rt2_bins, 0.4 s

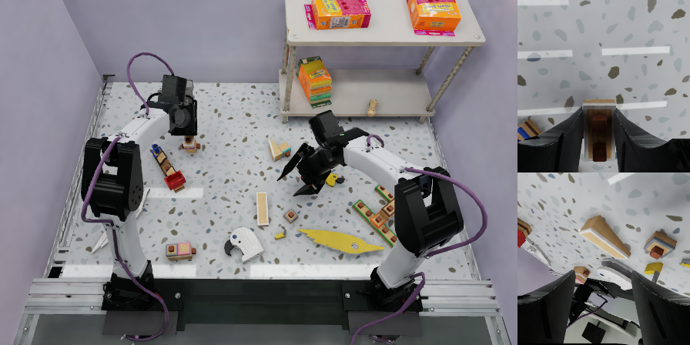R 279 -74 98, 9 48 -87, -56 -70 -44, 58. L 476 224 76, 58 -8 -81, -3 -100 7, 31. Camera -170 15 961, 49 0 -87, 0 -100 1

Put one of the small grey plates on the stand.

0 113 118 122 97 159 105 81 129 127 130 127 127 128 255
